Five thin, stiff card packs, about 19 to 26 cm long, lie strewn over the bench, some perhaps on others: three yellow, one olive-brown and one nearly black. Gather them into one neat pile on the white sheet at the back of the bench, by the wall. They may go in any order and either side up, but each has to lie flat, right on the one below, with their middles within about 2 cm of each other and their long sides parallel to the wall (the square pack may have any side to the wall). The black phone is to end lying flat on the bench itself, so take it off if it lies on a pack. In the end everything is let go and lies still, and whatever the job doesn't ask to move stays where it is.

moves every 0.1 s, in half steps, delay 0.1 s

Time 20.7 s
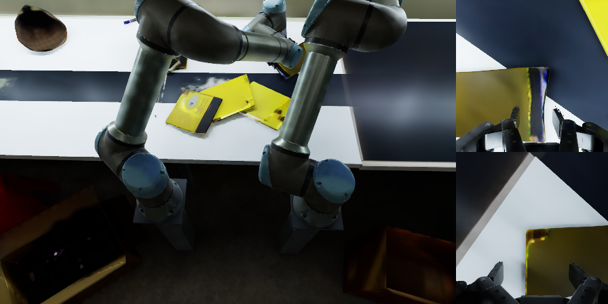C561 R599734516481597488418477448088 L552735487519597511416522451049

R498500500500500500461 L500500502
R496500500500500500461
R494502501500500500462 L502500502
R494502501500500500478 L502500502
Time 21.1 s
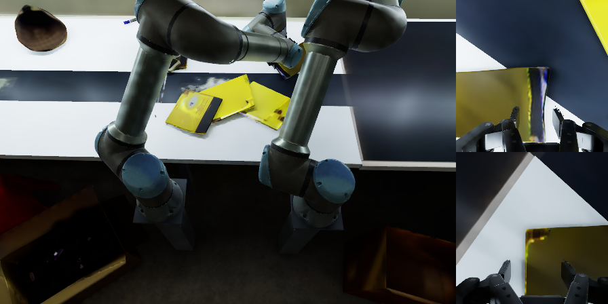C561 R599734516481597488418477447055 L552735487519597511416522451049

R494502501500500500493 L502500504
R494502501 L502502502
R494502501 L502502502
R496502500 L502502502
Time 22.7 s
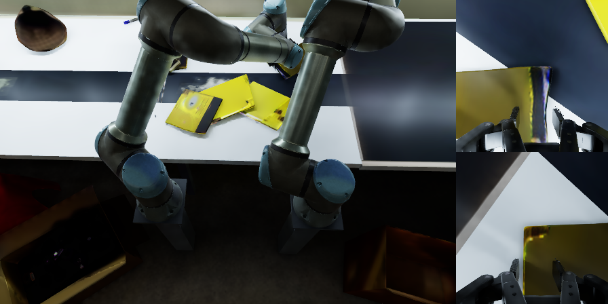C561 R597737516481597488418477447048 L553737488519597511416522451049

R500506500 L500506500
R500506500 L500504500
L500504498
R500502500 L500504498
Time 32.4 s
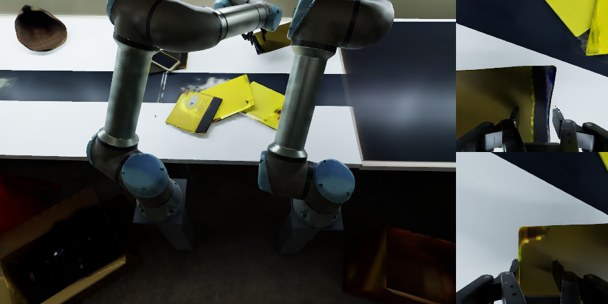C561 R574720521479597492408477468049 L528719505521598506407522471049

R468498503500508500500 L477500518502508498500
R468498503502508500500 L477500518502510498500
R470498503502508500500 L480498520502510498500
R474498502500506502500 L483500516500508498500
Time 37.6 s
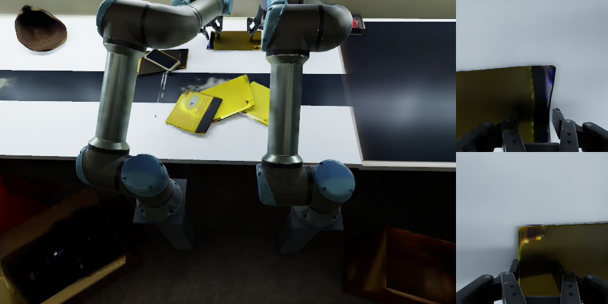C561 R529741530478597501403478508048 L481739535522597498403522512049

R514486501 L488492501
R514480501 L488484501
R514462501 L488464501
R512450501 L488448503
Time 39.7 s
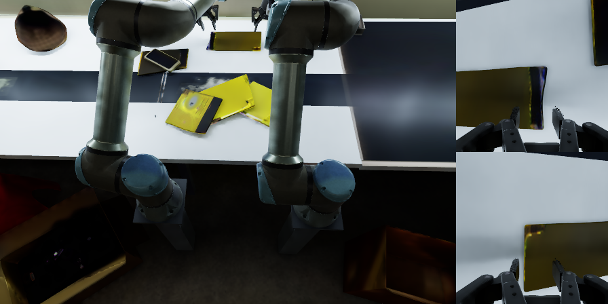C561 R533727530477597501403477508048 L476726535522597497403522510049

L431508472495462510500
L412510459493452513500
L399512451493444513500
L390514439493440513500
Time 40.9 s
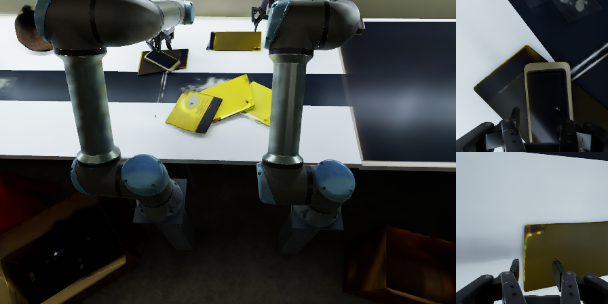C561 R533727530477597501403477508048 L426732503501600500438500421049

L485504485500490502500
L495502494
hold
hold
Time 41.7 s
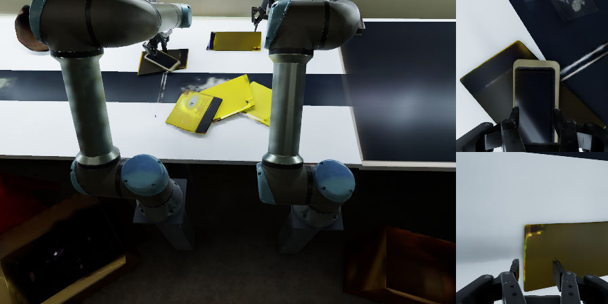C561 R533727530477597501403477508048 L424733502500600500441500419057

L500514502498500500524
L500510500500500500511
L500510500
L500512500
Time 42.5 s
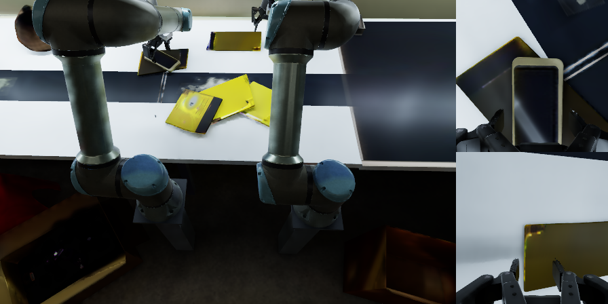C561 R533727530477597501403477508048 L424736502500600500441500419088

L500514498
L500514500
L500512498
L500510500
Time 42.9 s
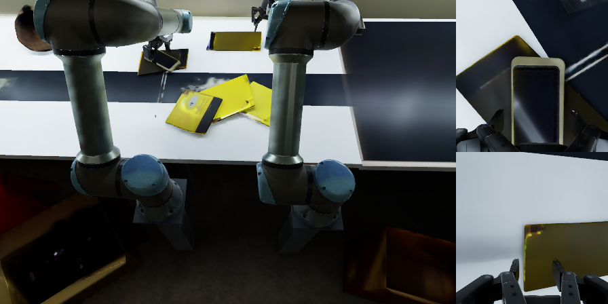C561 R533727530477597501403477508048 L424738502500600500441500419088

L500510498
L500510500
L500510500
L500510500
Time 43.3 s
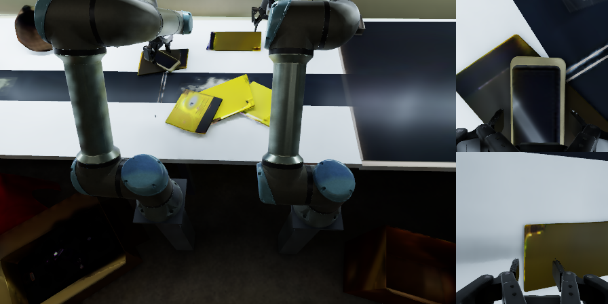C561 R533727530477597501403477508048 L424739502500600500441500419088

L500508500
L500510498
L500510498
L500510498
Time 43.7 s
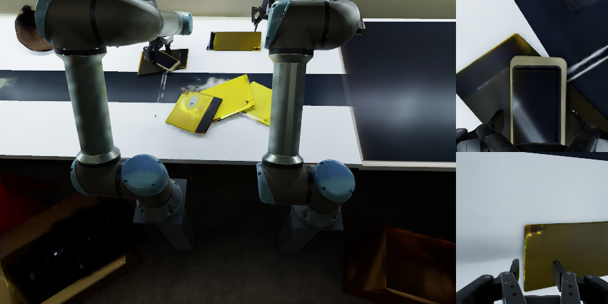C561 R533727530477597501403477508048 L424740502500600500441500419088

L500510500
L500510500
L500510500
L500506498
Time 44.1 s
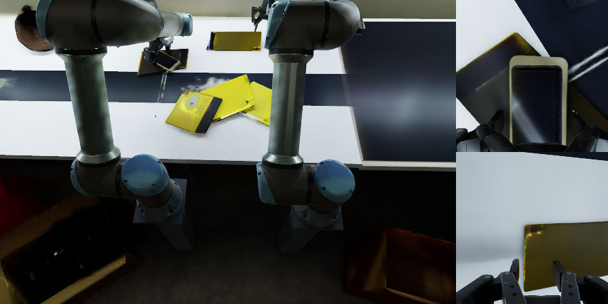C561 R533727530477597501403477508048 L424741502500600500441500419088

L500506498498500500460
L500504498498500500460
L500504500500500500460
L500502500500500500460
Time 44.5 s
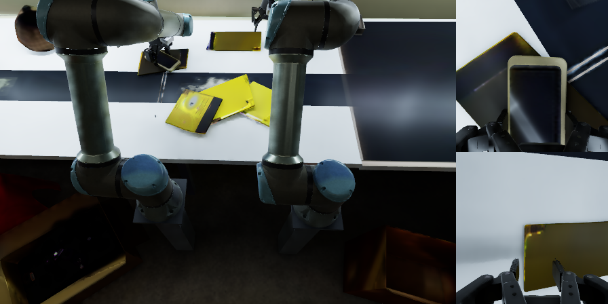C561 R533727530477597501403477508048 L424742502500600500441500419075

L500502500500500500460
L500502500500500500460
hold
hold
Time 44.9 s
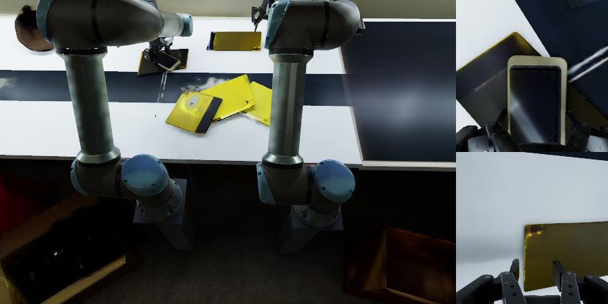C561 R533727530477597501403477508048 L424742502500600500441500419075

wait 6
L500490498
L500478498
L497456486
L492440481
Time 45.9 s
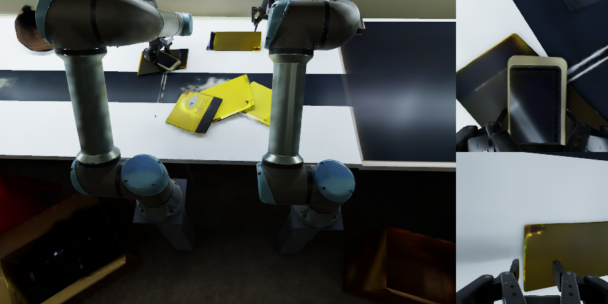C561 R533727530477597501403477508048 L423739501500600500441500419075

L487434461
L482440449
L487462463
L493482485
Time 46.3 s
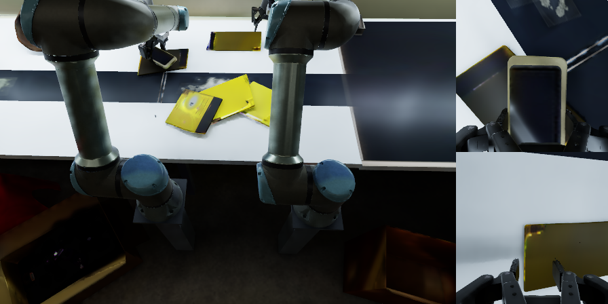C561 R533727530477597501403477508048 L421729495500600500441500419075

hold
hold
L495498490
L477500464
L455504424
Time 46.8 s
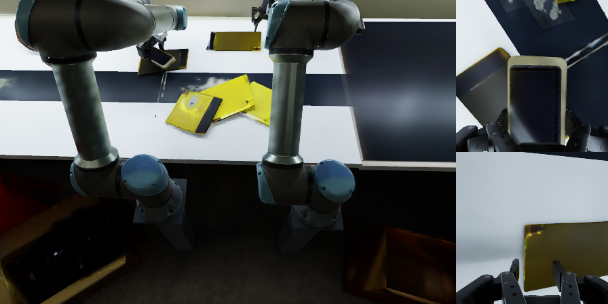C561 R533727530477597501403477508048 L420729492500600500441500419075

L436506385
L427512354
L423516332
L428522316
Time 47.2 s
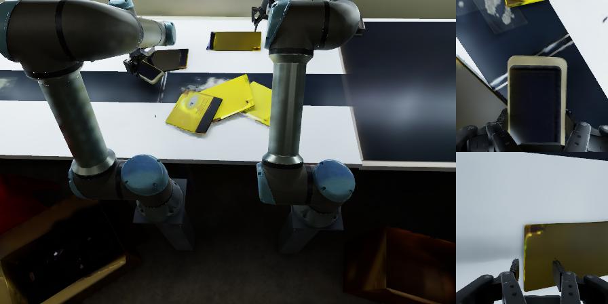C561 R533727530477597501403477508048 L407731466500600500441500419075

L438524313
L450528320
L462526343
L475522376
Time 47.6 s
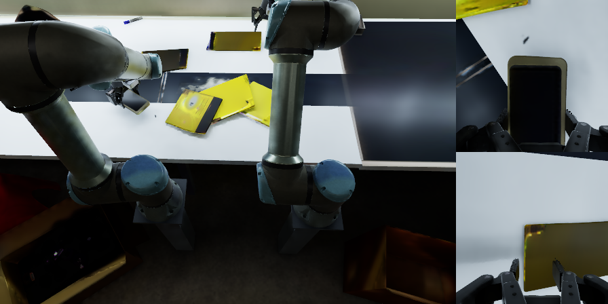C561 R533727530477597501403477508048 L397736436500600500441500419075

L487514423
L495506466
L499500492
hold
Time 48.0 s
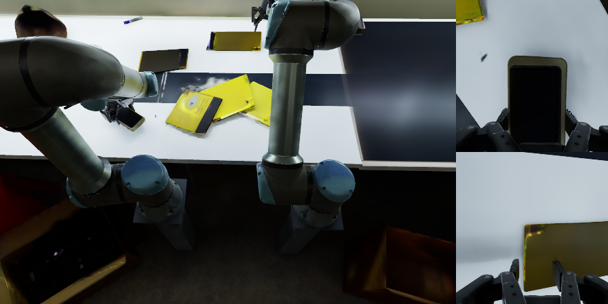C561 R533727530477597501403477508048 L395738423500600500441500419075

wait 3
L500512500
L500522500
L500528500
L500522500
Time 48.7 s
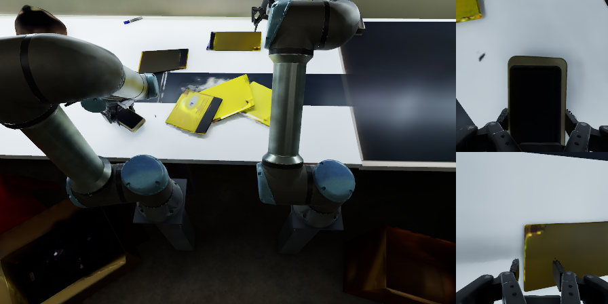C561 R533727530477597501403477508048 L395741423500600500441500419075

L500516500
L500512500
L500508500
L500506500
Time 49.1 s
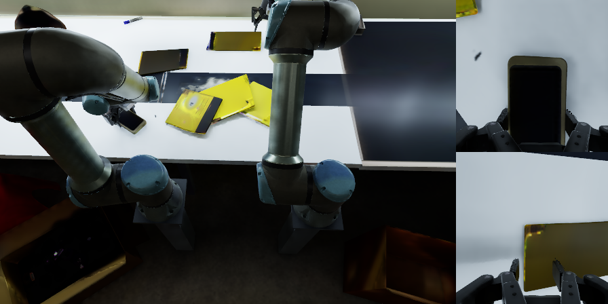C561 R533727530477597501403477508048 L395743423500600500441500419075

L500502500498502500514
L500502500498502500514
L500500500500500500514
L500500502500500500508
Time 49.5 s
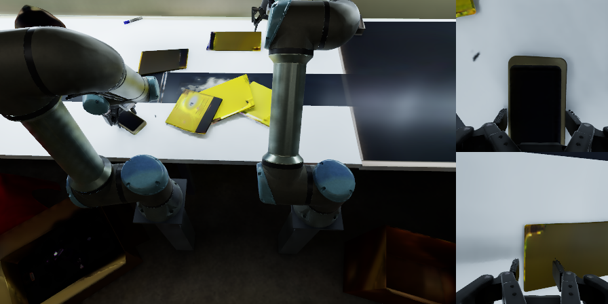C561 R533727530477597501403477508048 L395744423500600500441500420084

hold
hold
hold
hold
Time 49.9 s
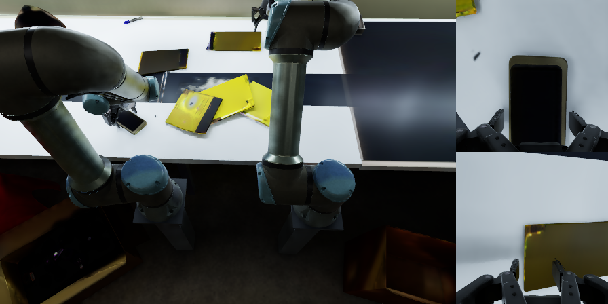C561 R533727530477597501403477508048 L395744423500600500441500420088

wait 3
L500486500
L500470500
L500438500
L500418500
L500438502
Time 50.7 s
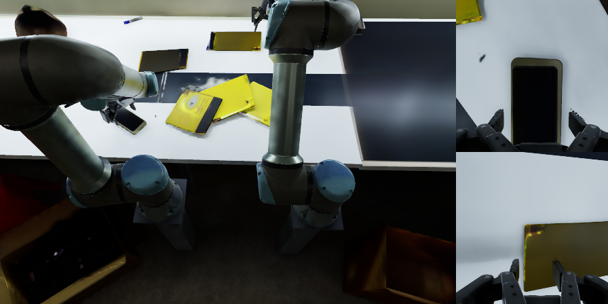C561 R533727530477597501403477508048 L395737423500600499441499420088

L500474500
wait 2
L501498508500502500500
L503494534500510498500
L504488570501522494500
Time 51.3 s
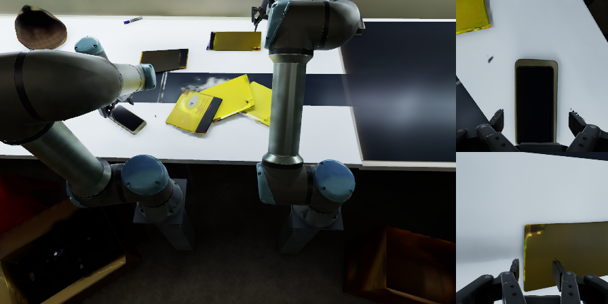C561 R533727530477597501403477508048 L395731425500600500439500421088

L507486606501532492500
L509486632501542490500
L511488654501548488500
L512494666503554486500
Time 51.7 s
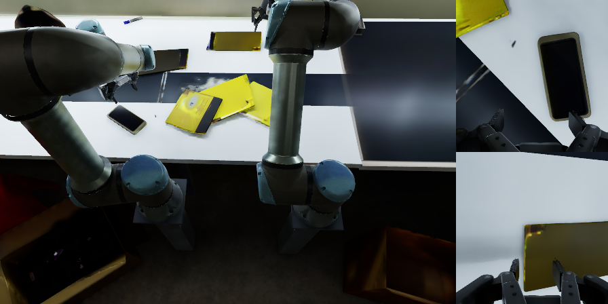C561 R533727530477597501403477508048 L396728444505600500424504435088

L513502672505556486500
L513512670507556487500
L512520662507556487500
L513526647507552487500
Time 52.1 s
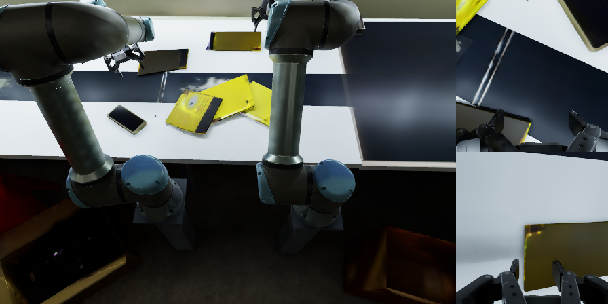C561 R533727530477597501403477508048 L399729476514599500407513466088

L513528629507546487500
L511528605507538489500
L507524578507530491500
L502516548504518496500
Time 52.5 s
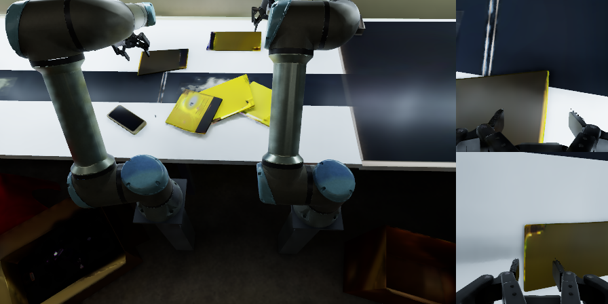C561 R533727530477597501403477508048 L401734501522598500402522497088

L500508520502508498500
L498504504
hold
hold
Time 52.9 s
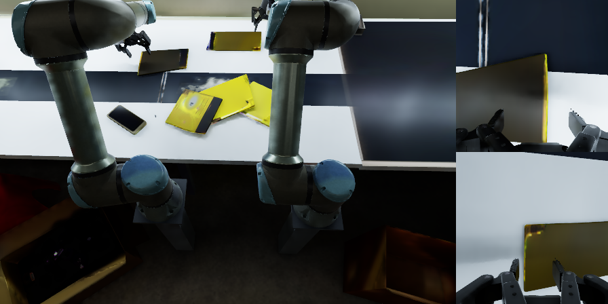C561 R533727530477597501403477508048 L401735503523597500403523501088

hold
R459504495
R360514480
R231526449500496498500
R289526454
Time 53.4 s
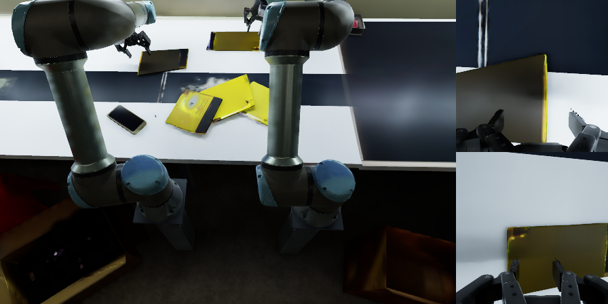C561 R511729527478597502403478508048 L401735503523597500403523501088

R257530425
R226532395500498500500
R259530402
R317526409498496502500
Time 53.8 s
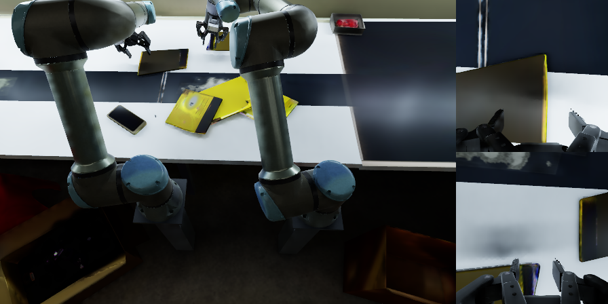C561 R469733513478598502403478506048 L401735503523597500403523501088

R376520430
R394516441
R475506484
R500506498
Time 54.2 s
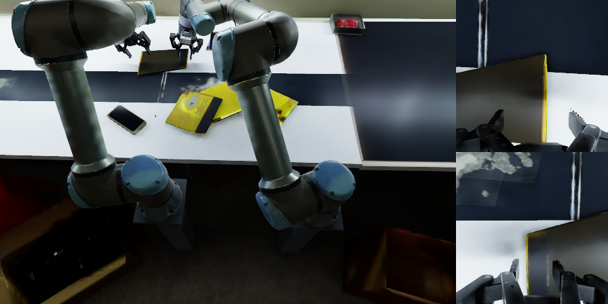C561 R448735502477597501403477505048 L401735503523597500403523501088

R500506498
R500504498
hold
hold
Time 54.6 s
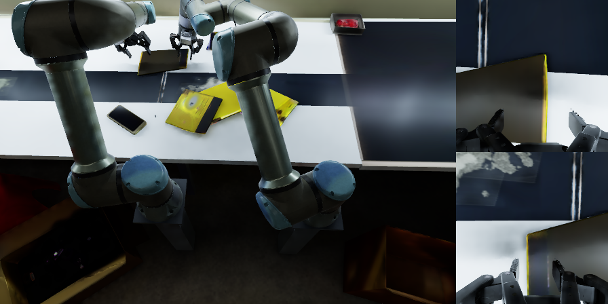C561 R448735502477597501403477505048 L401735503523597500403523501088

hold
R498502500 L502500500500498500461
R496502500 L502500500500498500461
R494502501 L504500500500498500462
R494500503 L504498502500500500479
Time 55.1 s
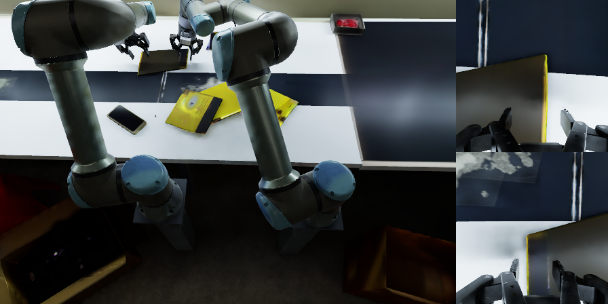C561 R448736502477597500403477505048 L401735503523597500403523500061

R494500503502498500500 L504500502500498500495
R494500505 L504500502
R494500503 L504500500
R496500502
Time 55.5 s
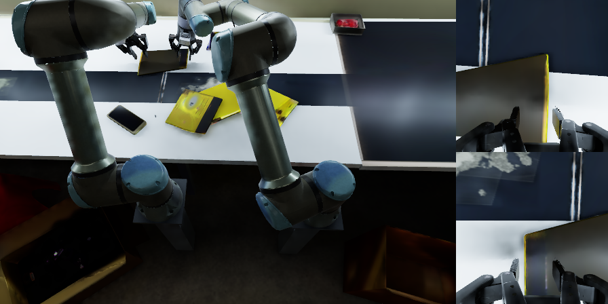C561 R447736502477597501403477504048 L402736503523597500403523499049

L502500500
R498502502 L502500502
R500504502 L502502502
R500504502 L500504502
R500502502 L500506500
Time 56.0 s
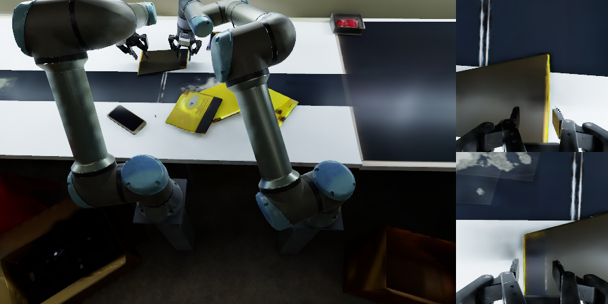C561 R446737502477597501403477504048 L402736503523597500403523499049

L500506500
R500504500 L500506500
R500504500 L500506498
R500506500 L500508498
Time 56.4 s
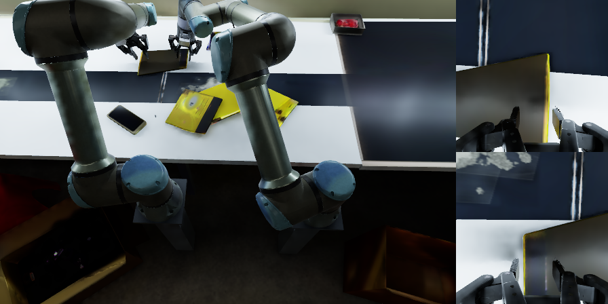C561 R446737502477597501403477504048 L402736503523597500403523499049

R500506500 L500508498
R500506500 L500508500
R500506500 L500508500
L500506500
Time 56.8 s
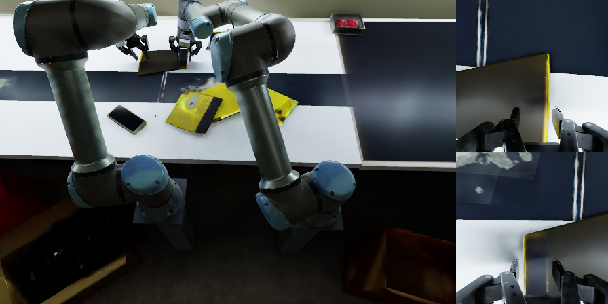C561 R446739502477597501403477504048 L402737503523597500403523499049

R500504500 L500504500
R500504500 L500506498
R500504500 L500508498
R500504502 L500506500
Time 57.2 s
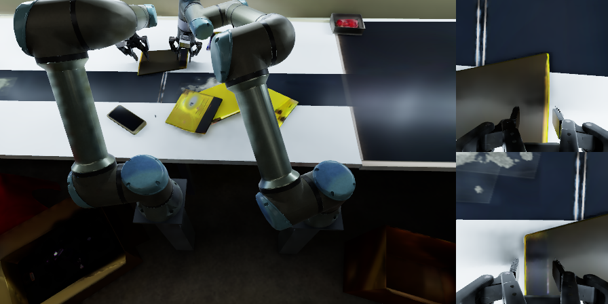C561 R446739502477597501403477504048 L402738503523597500403523499049

R500504502 L500506500
R500504502 L500504500
L500504500
R500502500 L500504500
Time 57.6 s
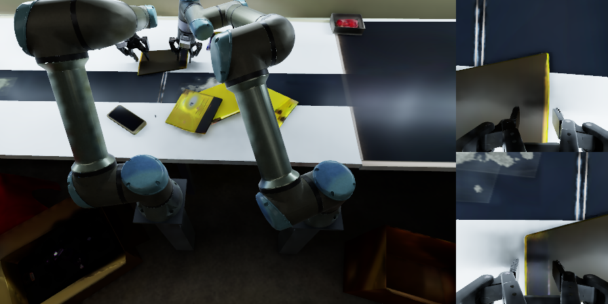C561 R446740502477597501403477504048 L402739503523597500403523499048

L500506500
R500502500 L500504500
R500502502 L500504500
hold
R500502502 L500504500
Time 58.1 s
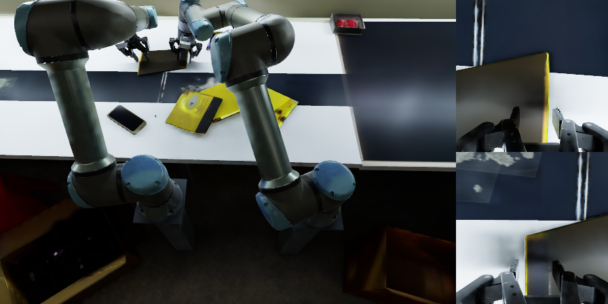C561 R446741502477597501403477504048 L402740503523597500403523499048

hold
R500502500
hold
R500504500
R500500500
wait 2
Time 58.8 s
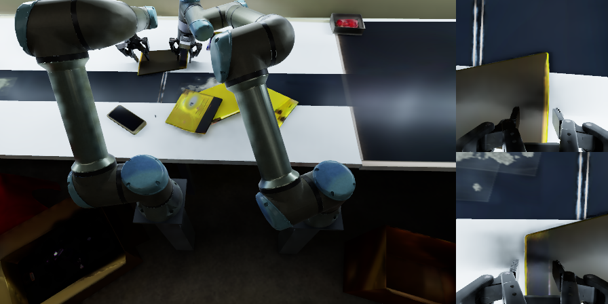C561 R446741502477597501403477504048 L402740503523597500403523499048

hold
R498500500
R496498500
R494498501
R496498498
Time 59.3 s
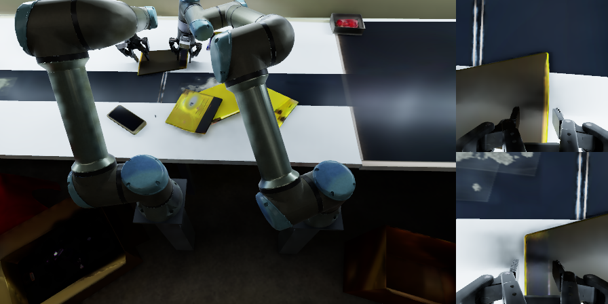C561 R446741503477597501403477504048 L402740503523597500403523499048

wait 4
L502500500
L504500500
L506500499
hold
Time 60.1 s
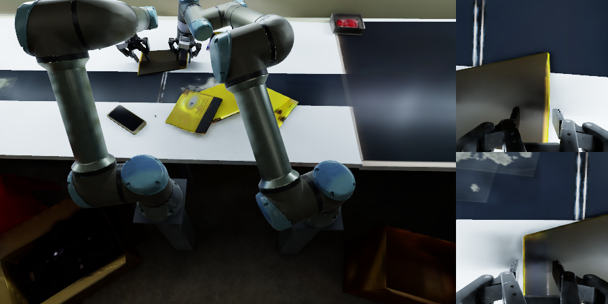C561 R446741502477597501403477504048 L402740503523597500403523499048

hold
L502498500
R498498500
R496500500 L504498500
R494500501 L504498502
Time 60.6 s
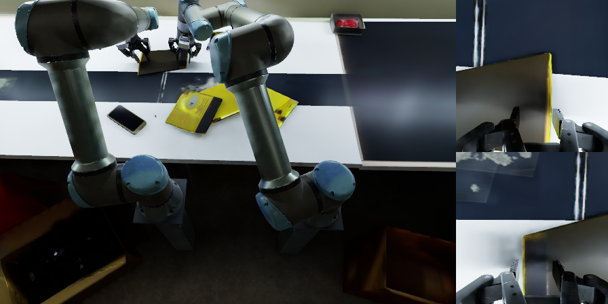C561 R445741502477597501403477504048 L403740503523597500403523499048

R496500500 L504498502
R496504500 L504498500
R496506500 L506498499
R496506500 L506498499
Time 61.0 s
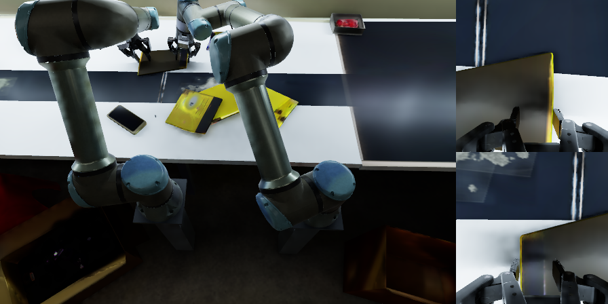C561 R445740502477597501403477504048 L404740503523597500403523499048

R496506498 L504498502
R496506498 L504500500
R498506500
R498506498
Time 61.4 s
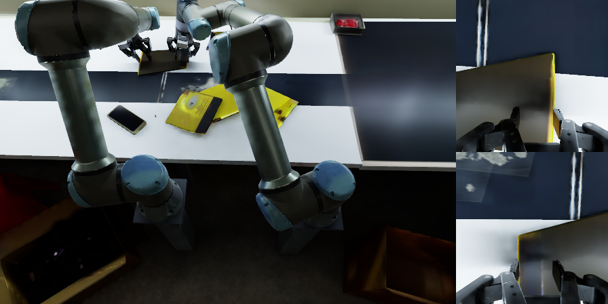C561 R444740503477597501403477504048 L404740503523597500403523499049

R498506498
R498506498
R498506498
R498506498
R498506498
R498506498
R502506498 L498498500
R504506500 L496498500
R506506499 L494498501
R508504501 L492500501
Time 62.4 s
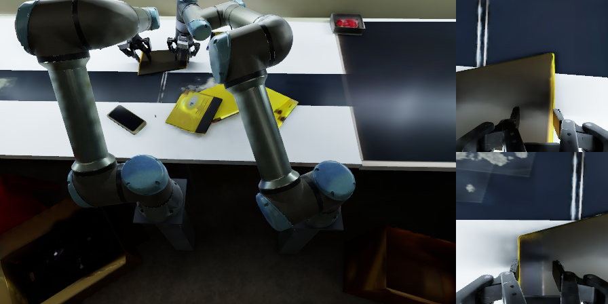C561 R444740502477597501403477504048 L404740503523597500403523499049

R508504501 L492500501
R506502501 L494502501
R506502501 L496502500
R506504501 L496502498
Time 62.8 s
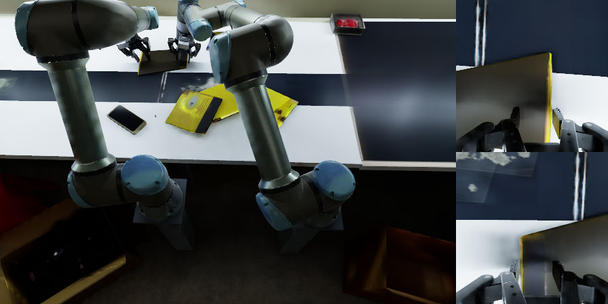C561 R445741502477597501403477503048 L403740503523597500403523499049

R506504501 L496502498
R504504500
R502504500 L500502500
R500504500 L504500500
